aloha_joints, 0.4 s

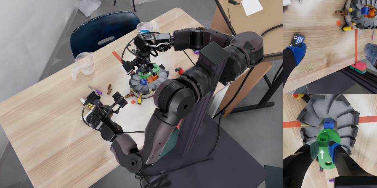R joints 65 1 -78 57 57 30 -76, 319 27 136, 0 -1 -100, 100 -6 0, 14. L joints 13 -49 -15 96 -82 -13 65, 239 242 156, 41 -51 -75, -8 -84 53, 92. Camera -261 462 1105, 43 -31 -85, -59 -81 0
[0.231, -0.858, -0.262, 1.683, -1.438, -0.227, 1.131, 1.00, 1.142, 0.014, -1.357, 0.991, 0.990, 0.530, -1.327, 0.15]

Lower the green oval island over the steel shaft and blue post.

[0.231, -0.858, -0.262, 1.683, -1.438, -0.227, 1.131, 1.00, 1.132, -0.003, -1.373, 0.959, 0.965, 0.550, -1.304, 0.00]
